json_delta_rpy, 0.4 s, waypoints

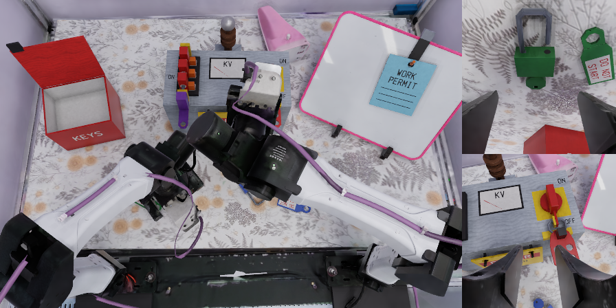R 321 -29 298, 93 -20 -32, -21 -98 0, 35. L 226 185 59, -1 0 -100, -60 80 0, 80. Camera 22 27 893, 31 -1 -95, -3 -100 0

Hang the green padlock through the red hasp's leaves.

{"left": {"position": {"x": 3.4, "y": -0.7, "z": -45.1}, "rotation": {"roll": 0.8, "pitch": -0.6, "yaw": -0.3}}}
